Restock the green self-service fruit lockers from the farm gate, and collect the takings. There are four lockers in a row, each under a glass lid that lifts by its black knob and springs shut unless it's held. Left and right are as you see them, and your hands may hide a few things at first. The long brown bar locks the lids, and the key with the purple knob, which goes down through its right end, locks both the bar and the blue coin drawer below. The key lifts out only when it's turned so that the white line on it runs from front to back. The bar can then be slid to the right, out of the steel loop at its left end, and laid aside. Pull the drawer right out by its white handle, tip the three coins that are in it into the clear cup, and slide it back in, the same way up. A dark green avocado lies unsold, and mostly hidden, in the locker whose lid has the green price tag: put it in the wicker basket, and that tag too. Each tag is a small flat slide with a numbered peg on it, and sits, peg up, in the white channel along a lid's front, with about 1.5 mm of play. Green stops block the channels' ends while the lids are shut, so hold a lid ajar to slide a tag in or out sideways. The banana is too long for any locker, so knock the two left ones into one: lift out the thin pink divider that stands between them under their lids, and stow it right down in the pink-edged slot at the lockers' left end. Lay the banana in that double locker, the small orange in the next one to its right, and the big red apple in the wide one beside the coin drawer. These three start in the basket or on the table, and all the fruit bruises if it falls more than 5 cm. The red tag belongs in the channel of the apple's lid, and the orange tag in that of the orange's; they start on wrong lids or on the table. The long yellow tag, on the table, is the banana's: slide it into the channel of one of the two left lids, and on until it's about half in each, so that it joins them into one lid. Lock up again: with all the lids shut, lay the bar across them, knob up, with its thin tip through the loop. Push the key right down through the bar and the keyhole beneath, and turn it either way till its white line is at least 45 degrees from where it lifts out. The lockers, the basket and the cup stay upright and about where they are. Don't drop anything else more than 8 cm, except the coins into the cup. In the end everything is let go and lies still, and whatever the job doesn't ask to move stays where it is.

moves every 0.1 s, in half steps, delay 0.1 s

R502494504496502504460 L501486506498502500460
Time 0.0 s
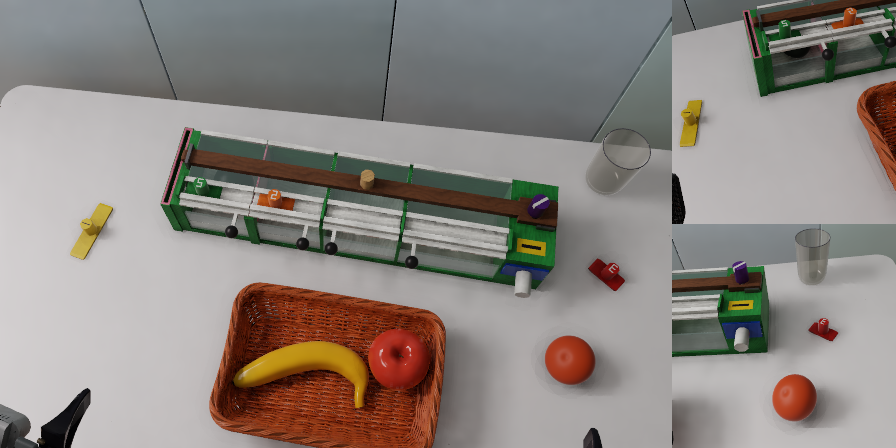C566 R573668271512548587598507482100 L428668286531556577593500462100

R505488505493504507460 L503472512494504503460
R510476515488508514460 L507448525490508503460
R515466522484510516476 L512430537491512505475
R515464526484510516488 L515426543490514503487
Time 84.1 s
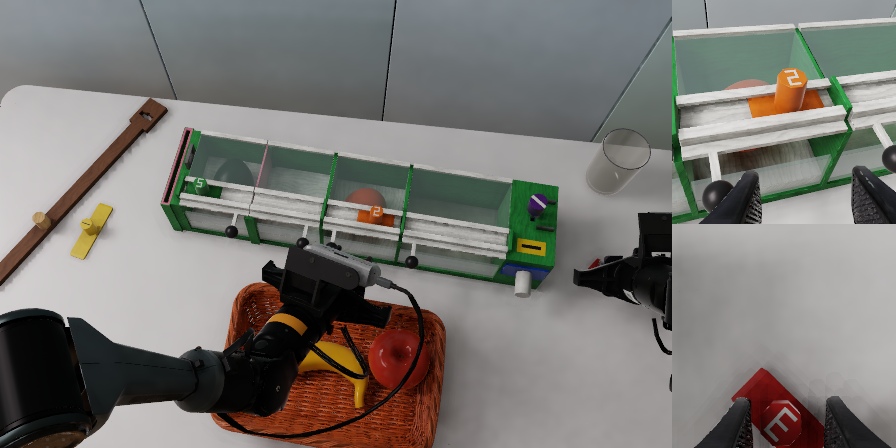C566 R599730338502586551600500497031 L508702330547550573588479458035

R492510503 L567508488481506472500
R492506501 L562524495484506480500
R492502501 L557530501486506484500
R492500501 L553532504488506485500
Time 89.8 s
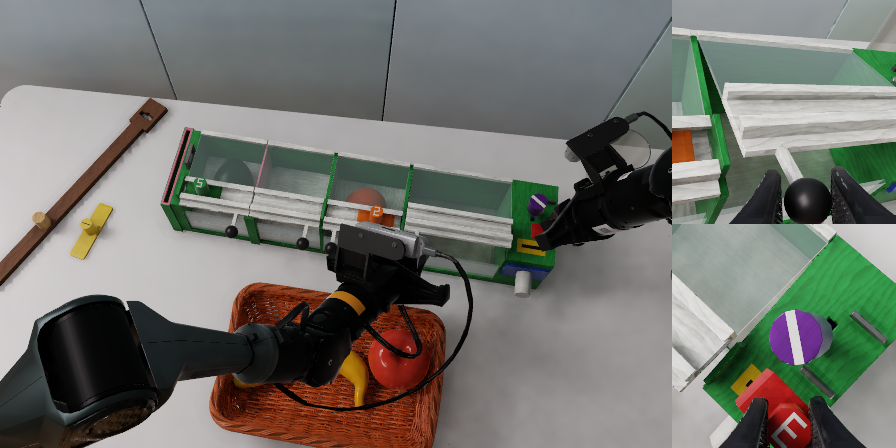C566 R568701342469593522583516553017 L527704335558545567581460457018

R480500500496494502500
R484502500496496502500
R490502499
R494502499
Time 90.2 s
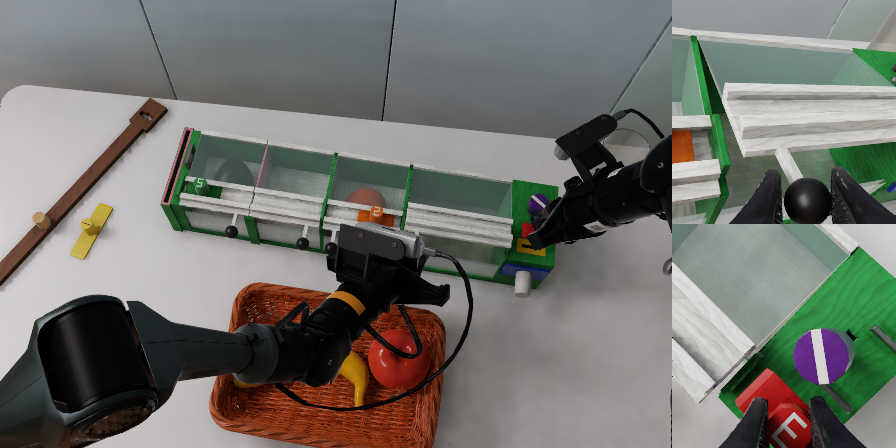C566 R565701342468593520582517555017 L527704335558545567581460457018

R496500500
hold
hold
hold
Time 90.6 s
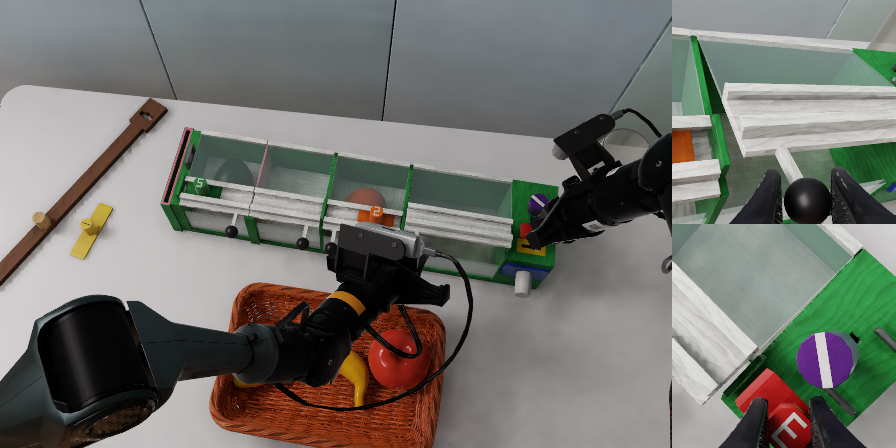C566 R565701342468593519582517555017 L527704335558545567581460457018

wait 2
R496500500
R494500499
R490500499
R486500500
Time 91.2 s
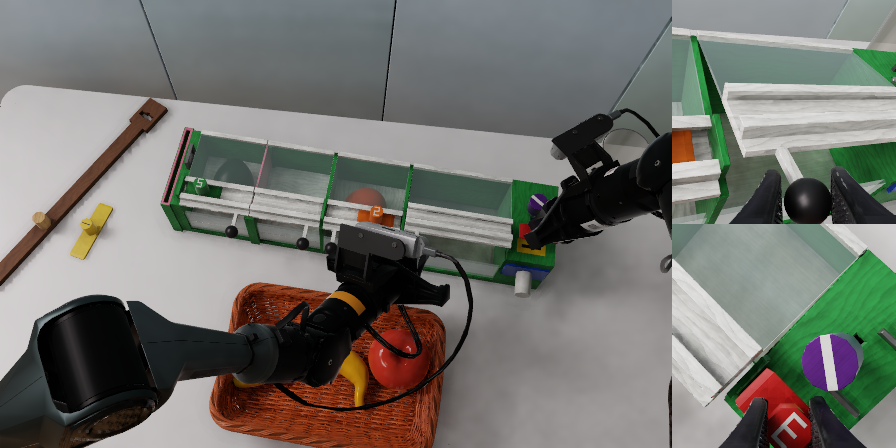C566 R564701342467593519581518555017 L527704335558545567581460457018

R488502499
R486502498
R486504500
R488504499
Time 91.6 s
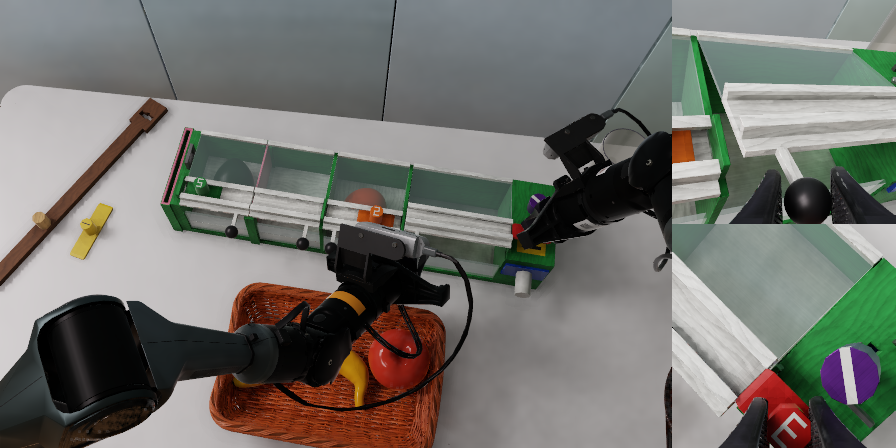C566 R562701342467593518581518555017 L527704335558545567581460457018

R484504502
R478504503
R480504502
R480502502
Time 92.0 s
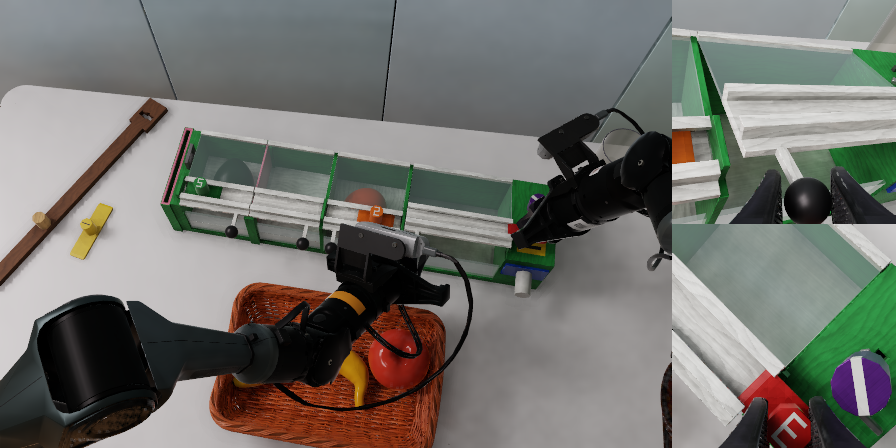C566 R560702342468593518581518555017 L527704335558545567581460457018

R480500502
R482500502
R482500502
R482500502
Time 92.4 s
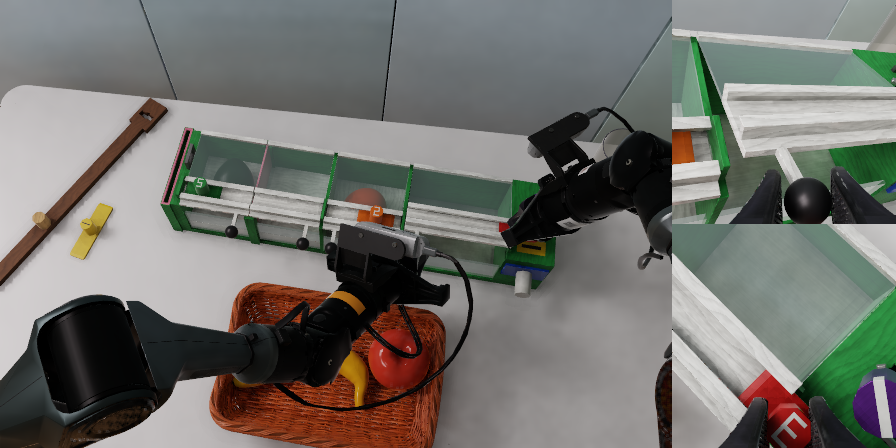C566 R558702342467593518582518555017 L527704335558545567581460457018

R482500502
R482500502
R482500502
R484500502
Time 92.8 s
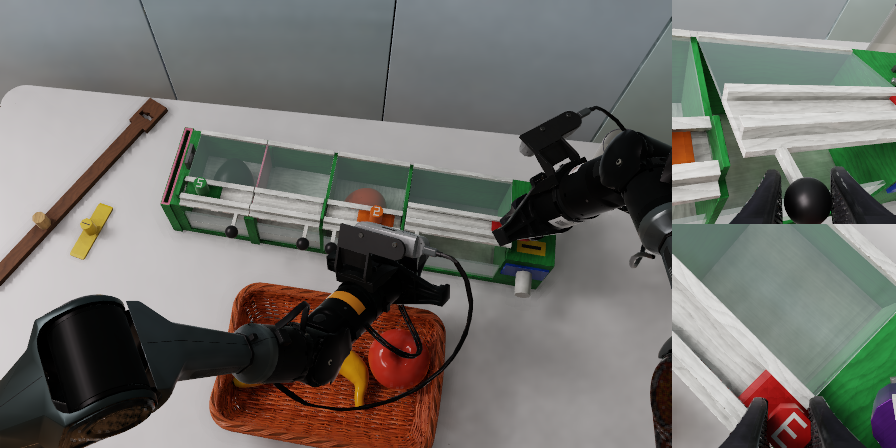C566 R555702343467593518582518555017 L527704335558545567581460457018

R482500502
R480500502
R482500502
R482500502
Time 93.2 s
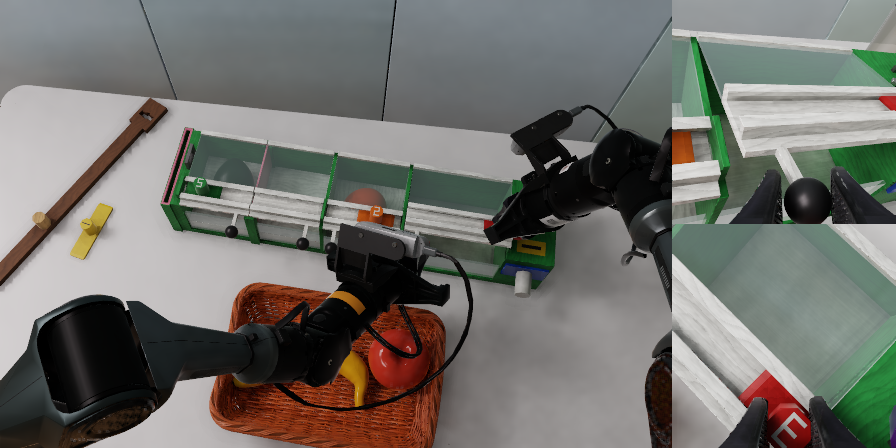C566 R552702343467593518582518555017 L527704335558545567581460457018

R482500502
R482500502
R482500502
R482500502
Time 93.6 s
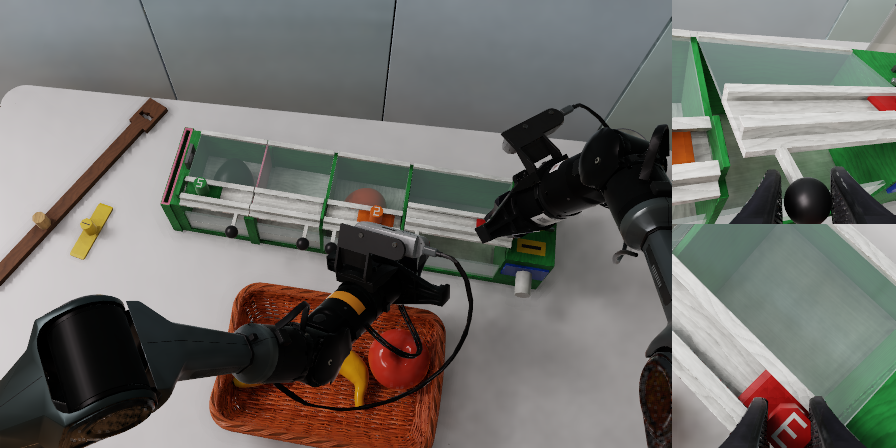C566 R550702344467593518582518555017 L527704335558545567581460457018

R484500502
R488500501
R490500501
R492500501
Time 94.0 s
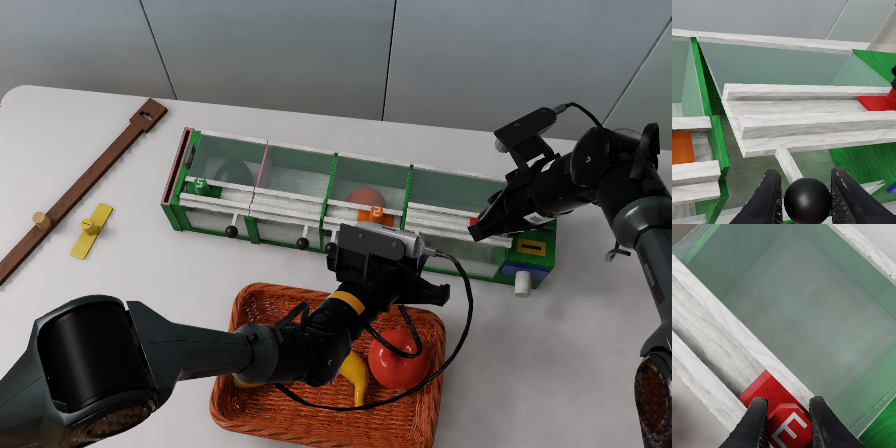C566 R548702344467593518582518555017 L527704335558545567581460457018

R494500501
hold
hold
hold
R498500500502500500514
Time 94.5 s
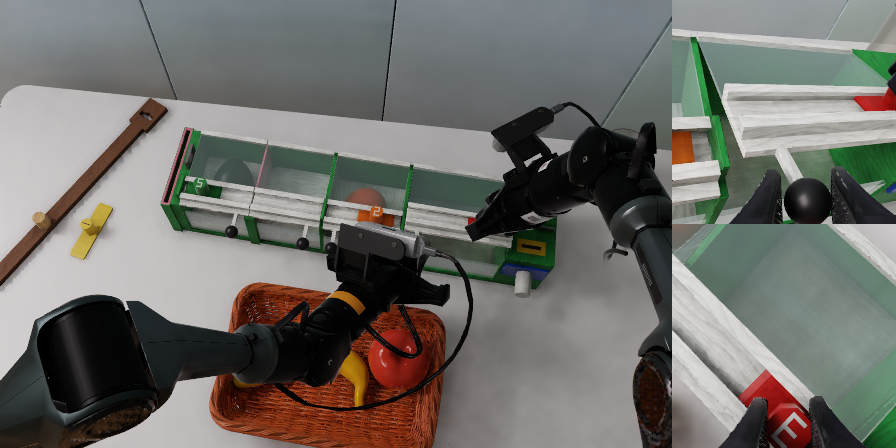C566 R548702344468593518582518555017 L527704335558545567581460457018

R500500500502500500514
R500500500502500500510
hold
hold
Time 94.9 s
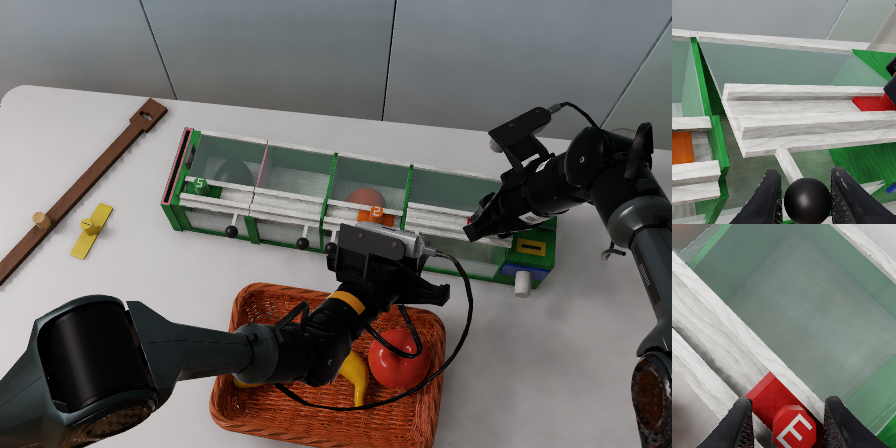C566 R547702344468593518582518555031 L527704335558545567581460457018

hold
hold
R506486497
R509474493
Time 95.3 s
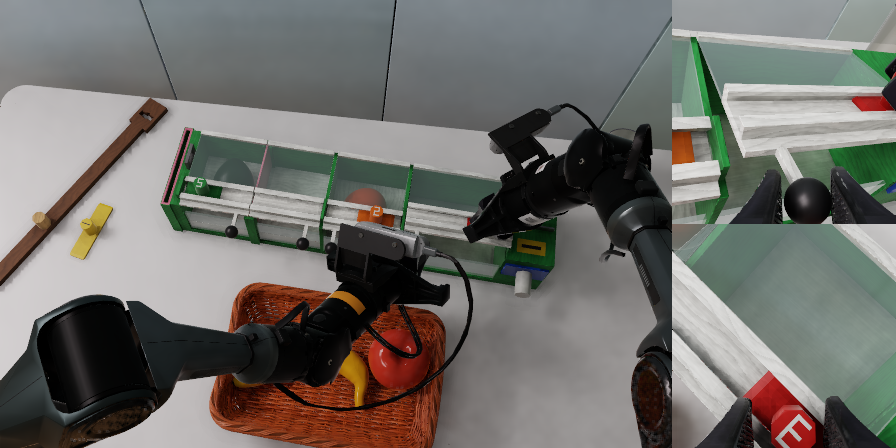C566 R547702344468593519582517555031 L527704335558545567581460457018

R520470465504504496540
R529474438505506493540
R535494421507508489540 L500492502
R537512423511508487534 L501484506502500500500
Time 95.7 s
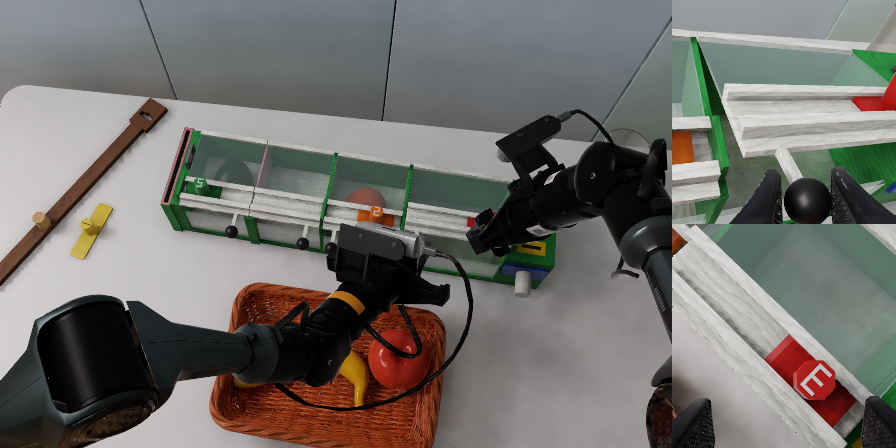C566 R549698336470593522583514554077 L527704335558545567581460457018

R536522427512508486522 L501478508
R529520442511506489508 L500452520506500499500
R525514457509504491500 L502430532510500499500
R519508476507502493500 L502434532510500499500
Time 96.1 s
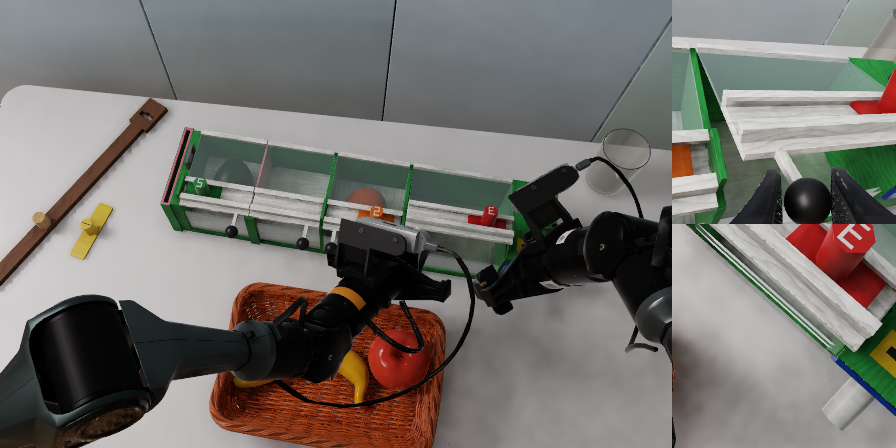C566 R553701325476593527585507552098 L527700336558545568581460457018

R513504488504502496500 L505432542510500499500
R510500499 L506434550510500499500
R508498501 L506440548508500499500
R506498501 L507444558508500499500
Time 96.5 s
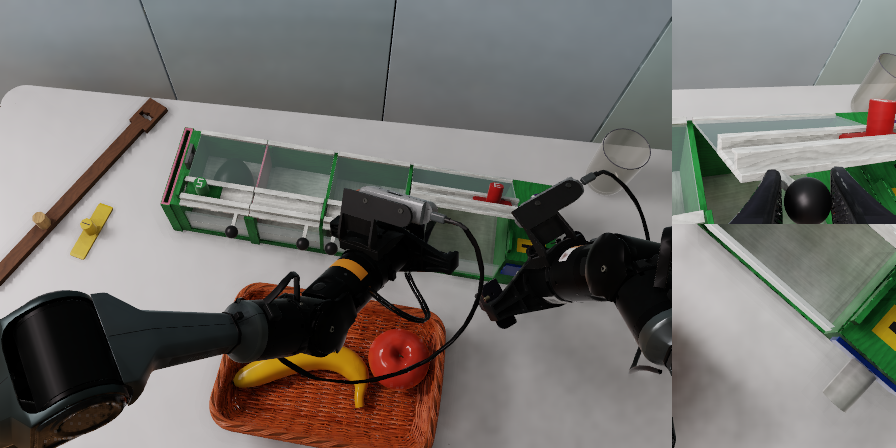C566 R554701323477593528585505552098 L529689343559540570580462454018

R506498501 L510446565510500499490
R506500501 L510446569512500499490
R506500501 L511454577514500500504
R504498502 L514462581514500500500
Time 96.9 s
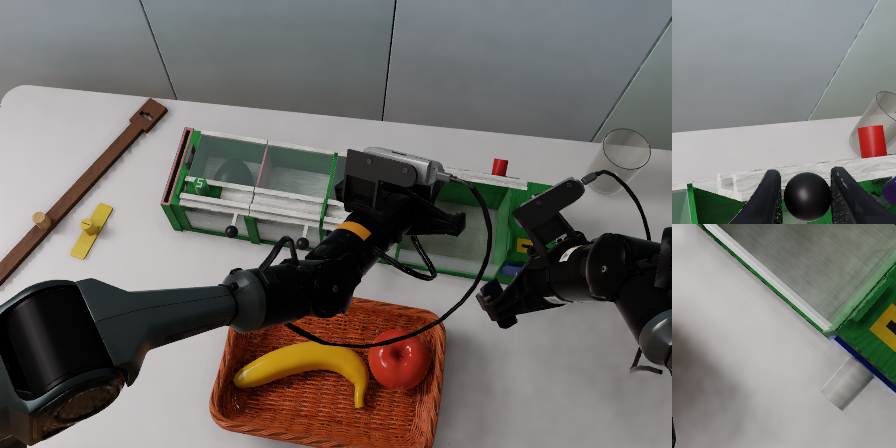C566 R555701323478593529586504552098 L530681353559536572580462453018

L513470573510500501500
R489502495502496500500 L513480575510502501500
R478506486504492498500 L513486579510502501500
R474508483504492498500 L512490571510502501500
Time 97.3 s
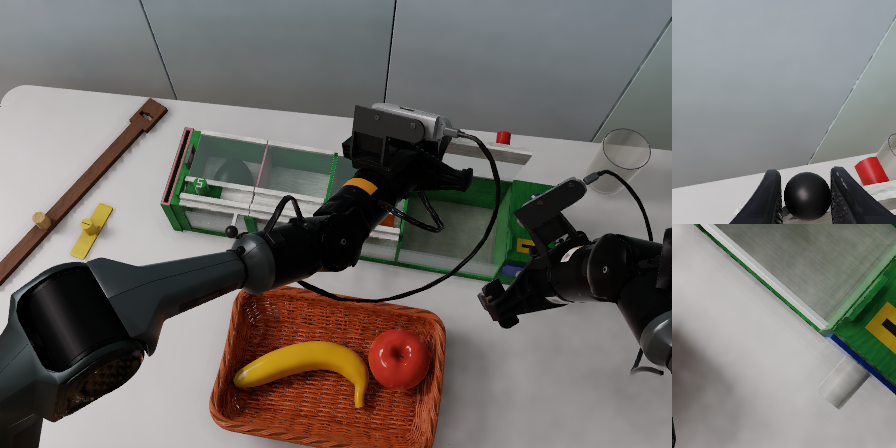C566 R555701322478593529586504552098 L532677364559532574580464452018

R454512471504486496500 L512500567508502501500
R439516461505482493500 L512506567508502501500
R428520454507478491500 L512508571510500501500
R428522450507476491500 L511510559508502501500
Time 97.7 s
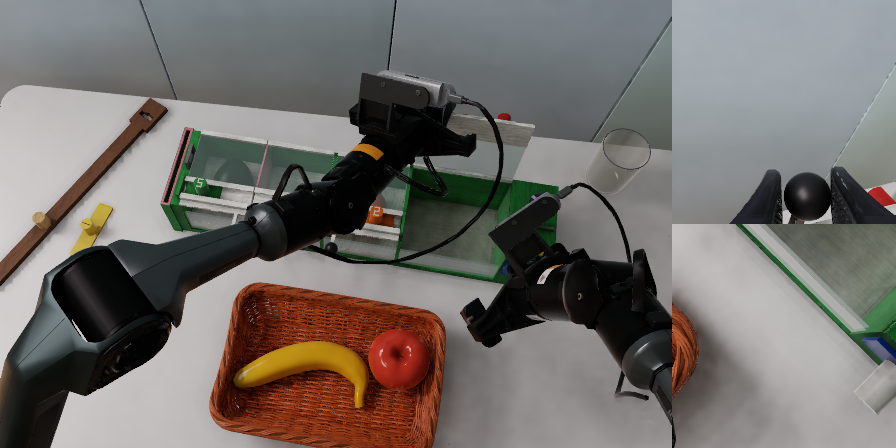C566 R547704317479593530580499560098 L535677378560528575579465450018

R428520450509476491500 L507512545506502501500
R426520450509476493500 L504512538506502501500
R443516464507482495500 L503508526
R448514466507484495500 L502504516
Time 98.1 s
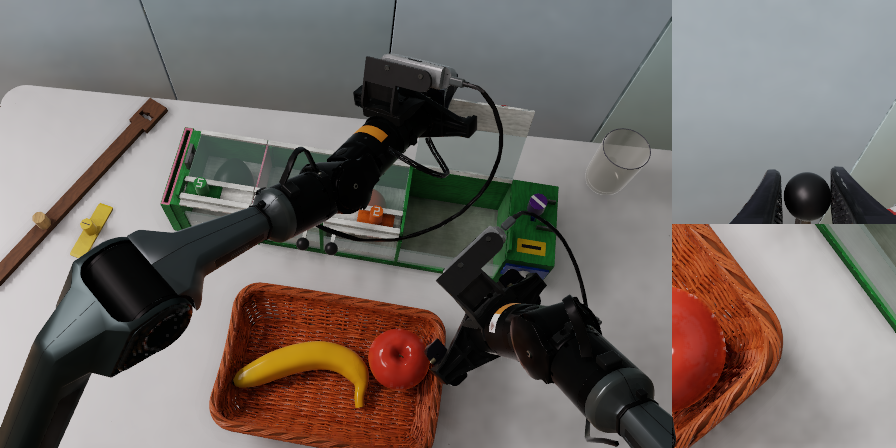C566 R537707309479593531573493568098 L536679384560525576579466449018

R450514468505484495500 L501502508
R450514466505484495500 L498500504
R456512471505486495500
R465510476504490496500
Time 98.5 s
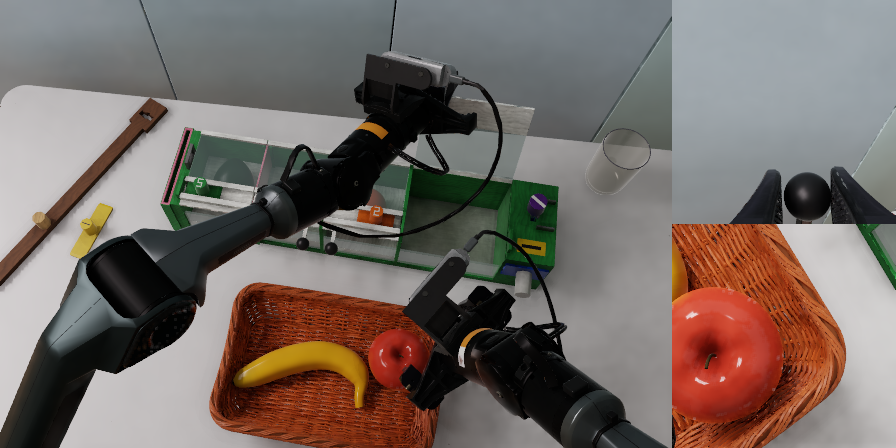C566 R529708305479592533566488574098 L536680385560525576579467448018

R476508483502492496500
R480510484502494498500
R482512484502494498500
R482512484500494498500
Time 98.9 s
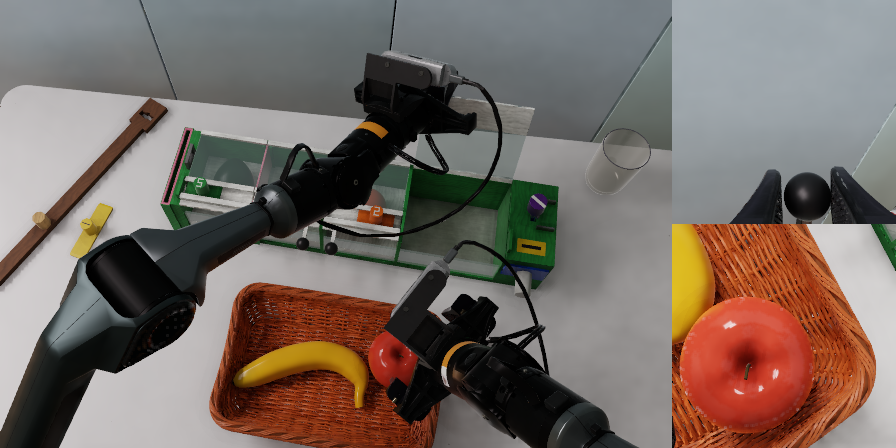C566 R525709302479591535563485576098 L536680385560525576579467448018

R482510484500494496500
R482512484500492496500
R482514484500492496500
R488514487500494496500
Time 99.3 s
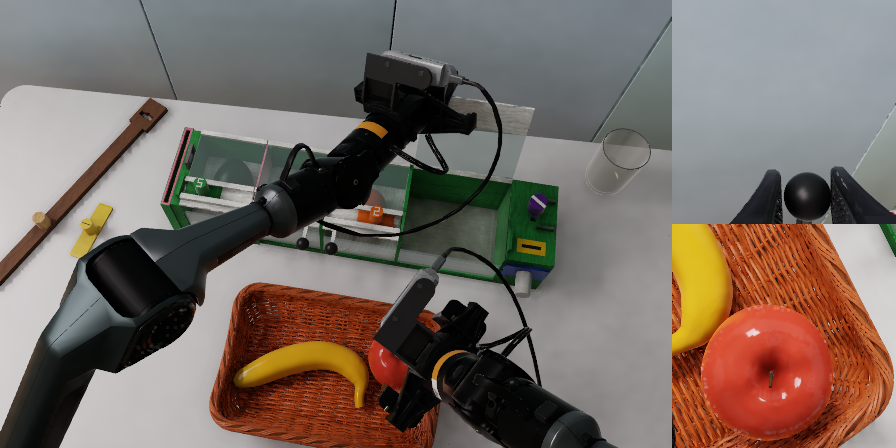C566 R523709301479591536560484578098 L536680385560525575579467448018

R493512491
R497512492
R499512494
R499512492
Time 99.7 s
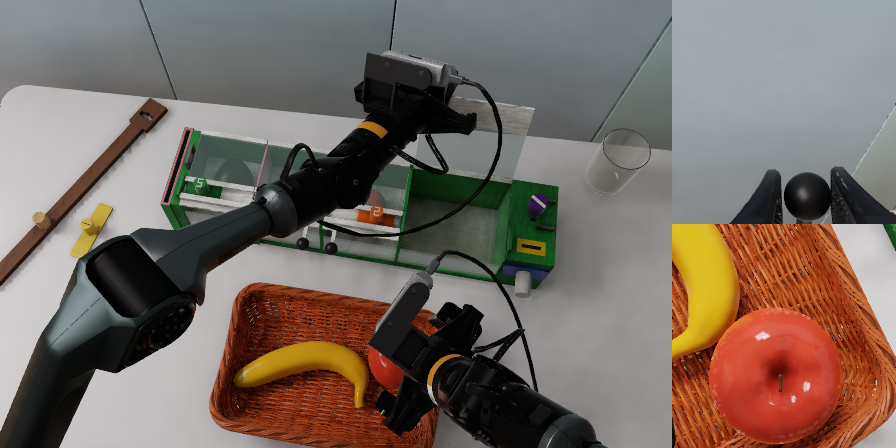C566 R522709300479591536560483578098 L536680385560525575579467448018

R499512494
R497508494
R498506496
R500502498
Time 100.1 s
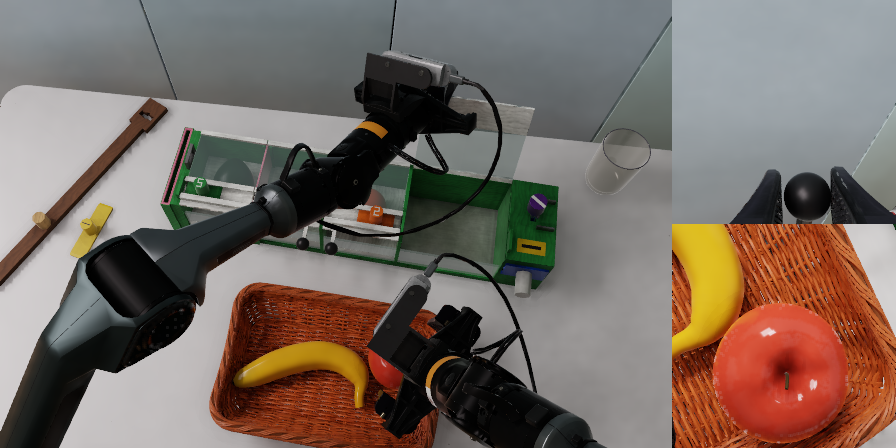C566 R522710299479591535559483579098 L536680385560525575579467448018

hold
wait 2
R498506504500500500495
R499514506500502500495
R495532513
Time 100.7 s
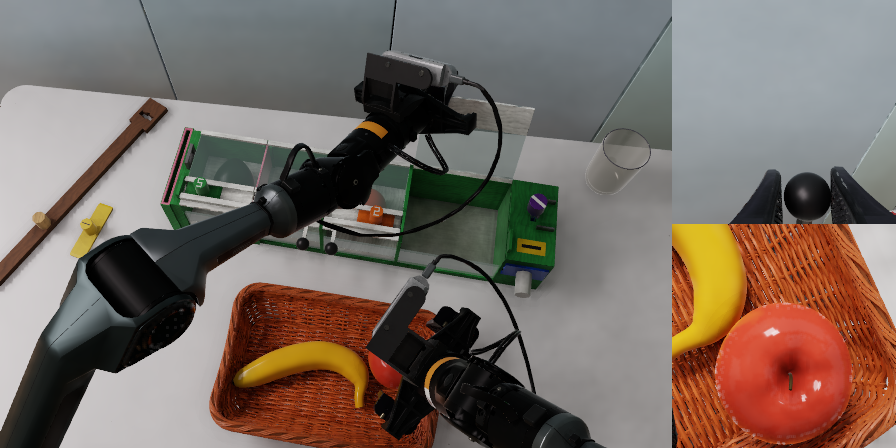C566 R522711299480592535559483579095 L536680385560525575579467448018

R496540515
R496536515
R495530513
R497526512
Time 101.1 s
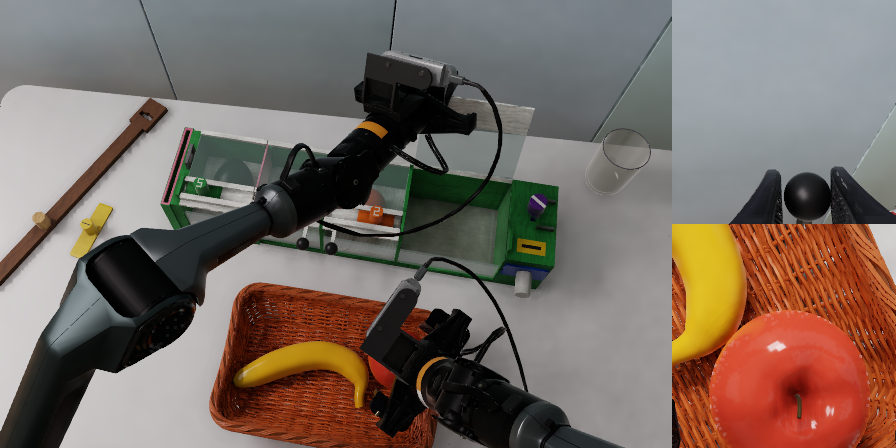C566 R520717301480592534558483579094 L536680385560525575579467448018

R499526510
R499522510
R501518510
R501512508
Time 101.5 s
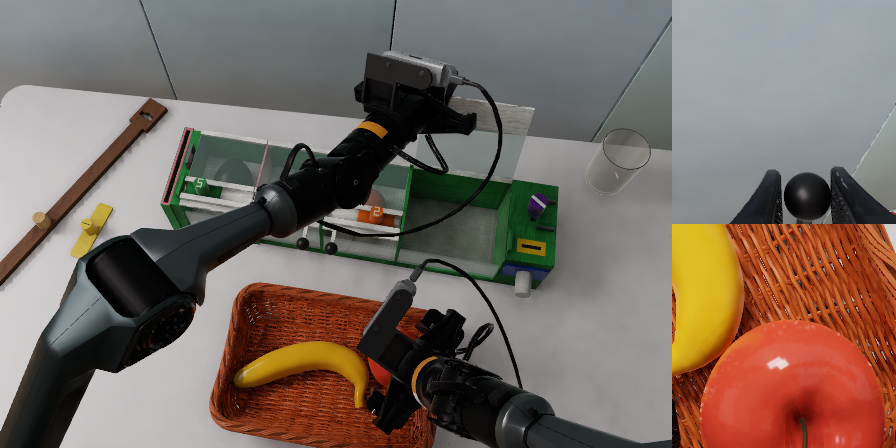C566 R519721302480592535558483579094 L536680385560525575579467448018

R501512506
R501514506
R501516506
R502510504
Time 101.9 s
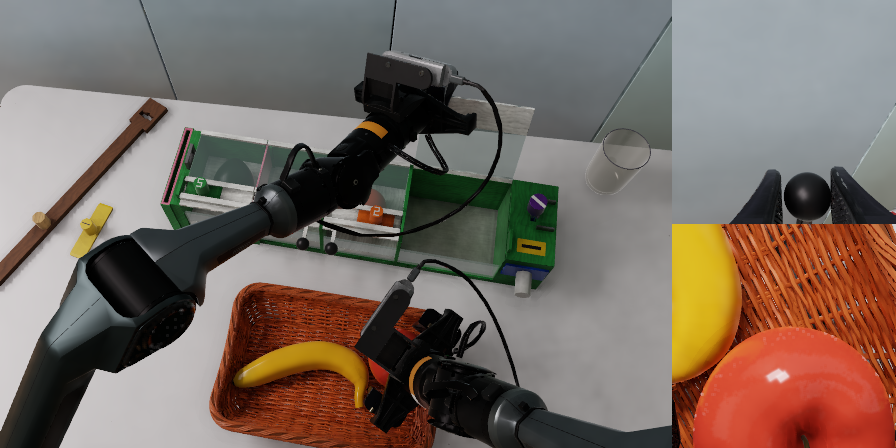C566 R519723303479591535558483579094 L536680385560525575579467448018

R502504504
R504502504
R504500502
R504500502
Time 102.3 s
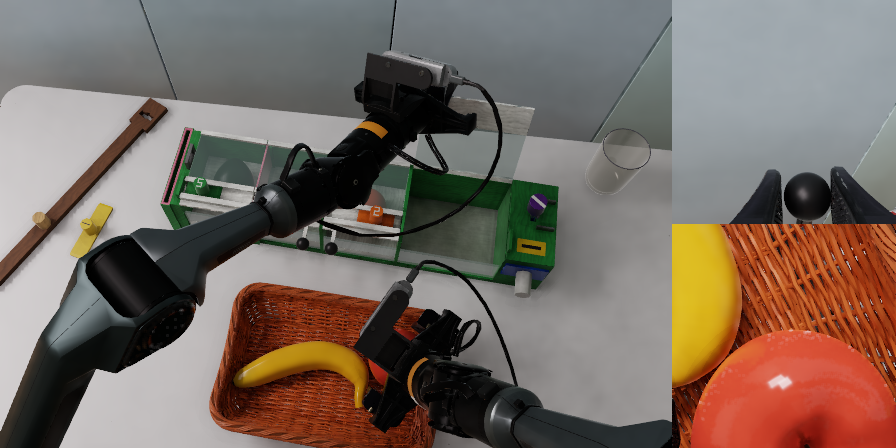C566 R519724303479591535559483579094 L536680385560525575579468448018

R504500504
R504500504
hold
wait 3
R500500500498500502473
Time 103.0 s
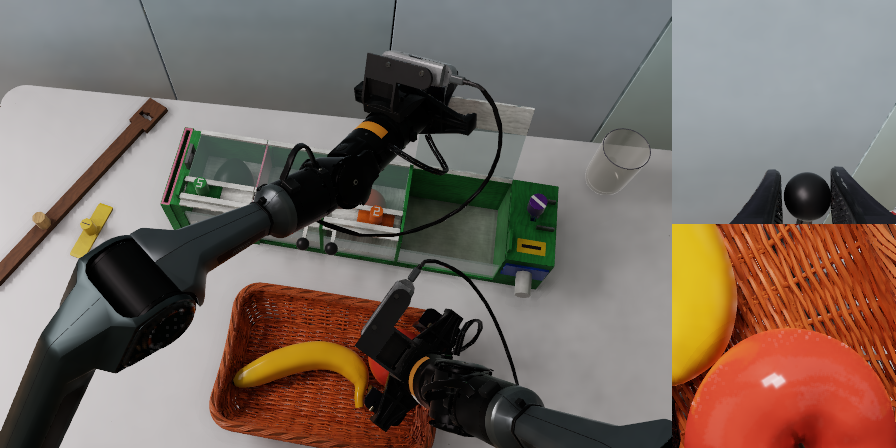C566 R519724303480591535559483579094 L536680385560525575579468448018

R500500500498500502473
R500500500500500500485
R498500498500500500491
R500500498500500500491
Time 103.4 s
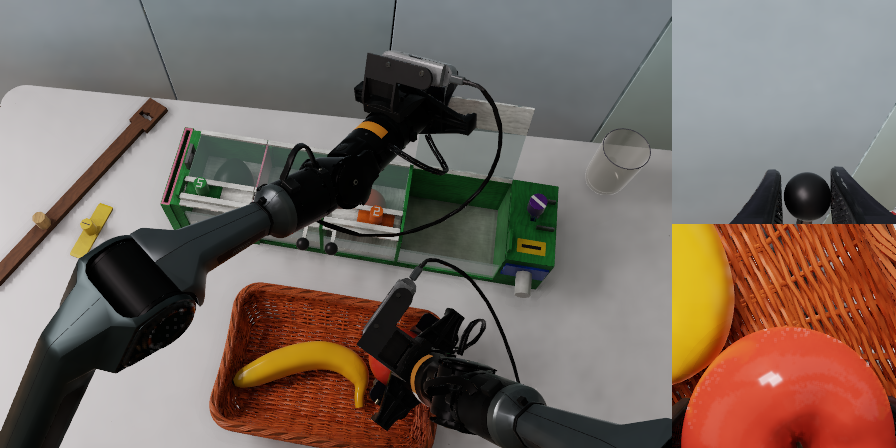C566 R520724304479591535560484578076 L536680385560525575579468448018

R500500498500500500491
R502490498
R502478500
R504454498502502500490
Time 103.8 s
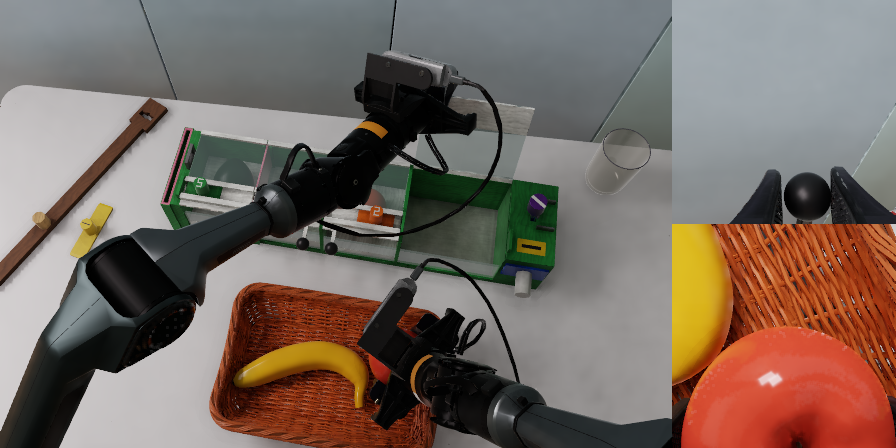C566 R520724303480592534560484579076 L536680385560525575579468448018

R504430500502506502490
R503424510503520506490
R504428516501530510490
R509438521501540512490
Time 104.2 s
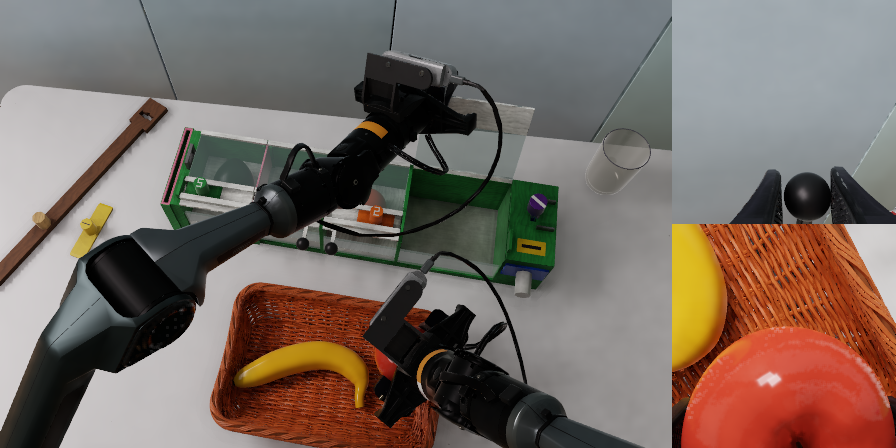C566 R521716303481592535565484575076 L536680385560525575579468448018

R511444527501546512490
R512446531502552514490
R514446533504552514490
R516446534503552512490
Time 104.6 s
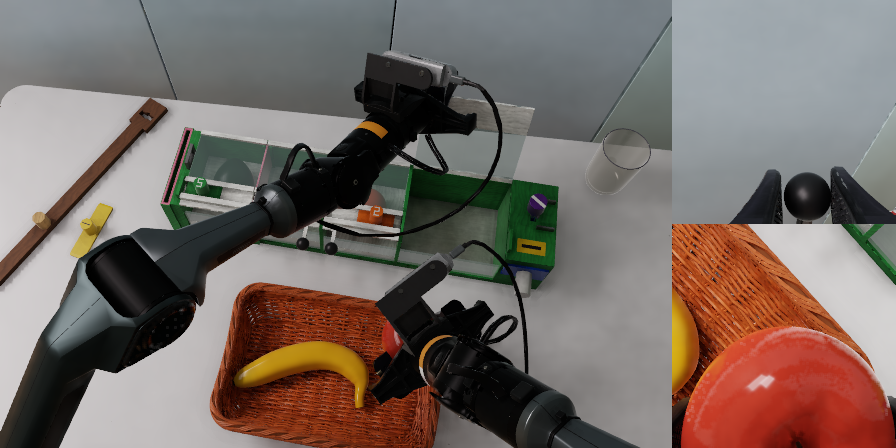C566 R524708307487591539584489553076 L536680385560525575579468448018

R516446534503552512490
R516444534503552512490
R518444534505552511490
R520448536505552511490
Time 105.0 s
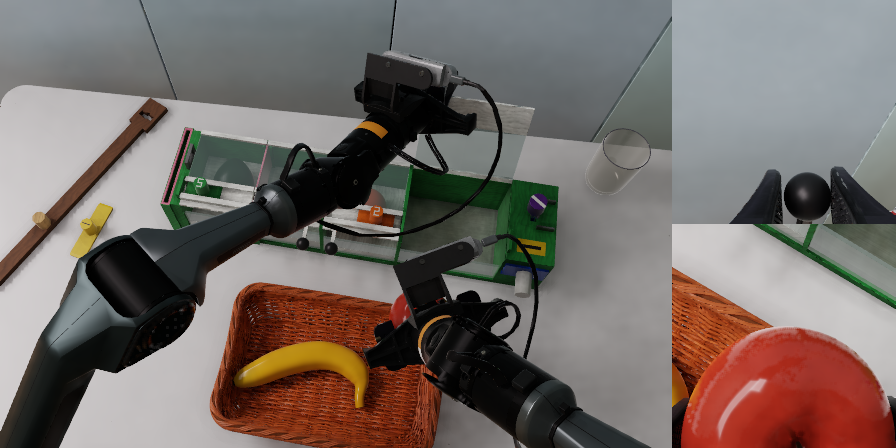C566 R525702311493590542595493531076 L536680385560525575579468448018

R523452540505552511490
R524470550503552512490
R525488557503552512490
R528508565501552510490
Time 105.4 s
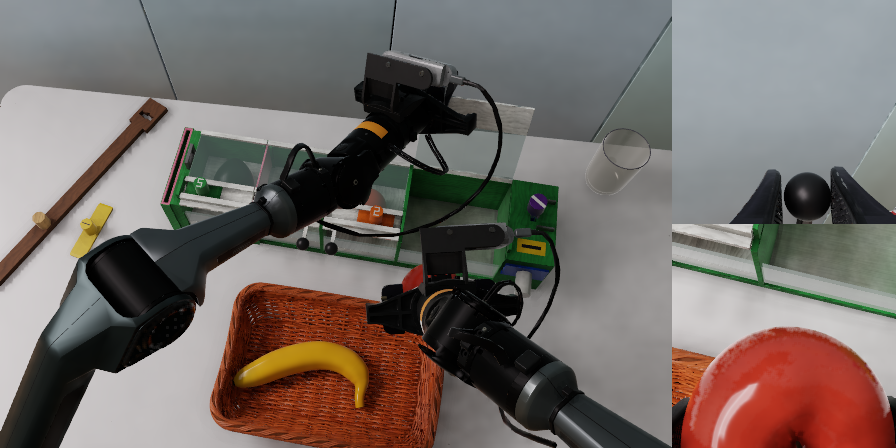C566 R528697317499589545600499502076 L536680385560525575579468448018

R529516571501552510490
R529520575503552510490
R527520577503552510490
R529522577503552510490
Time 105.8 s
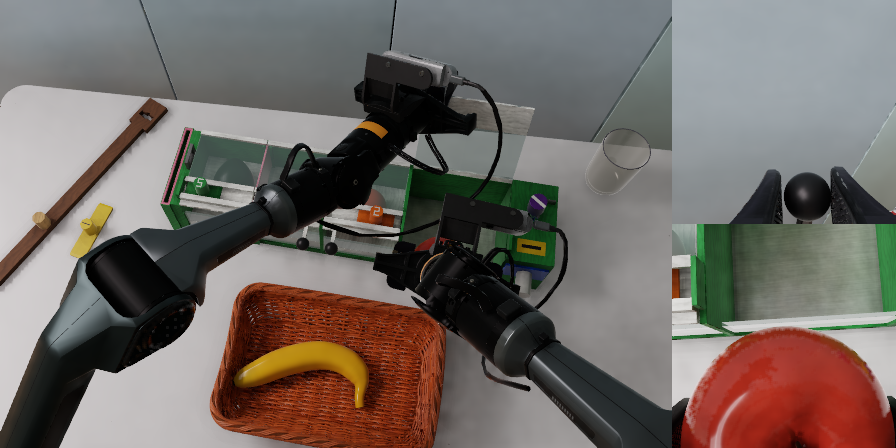C566 R532701329508590543595506470076 L536680385560525575579468448018

R529520577503550510490
R531522575503550510490
R531520575503552510490
R529522573501550510490
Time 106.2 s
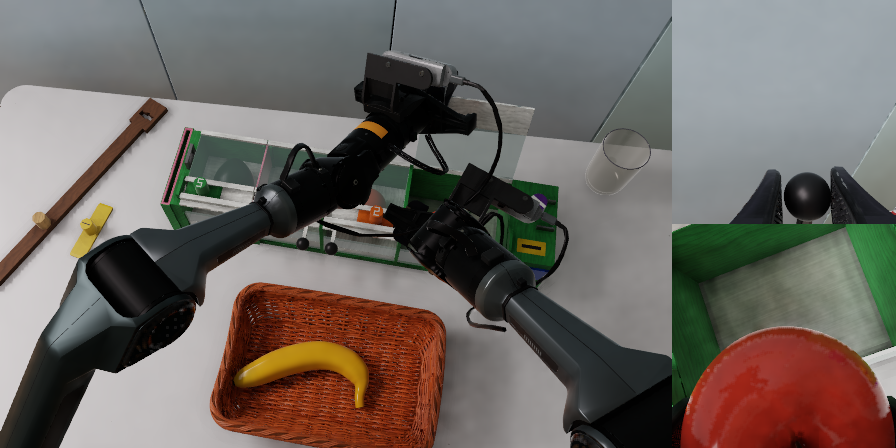C566 R535706339514590541585511448076 L536680385560525575579468448018

R528524569501550510490
R522536554501538508490
R516544536501528506490
R511536523500518502490
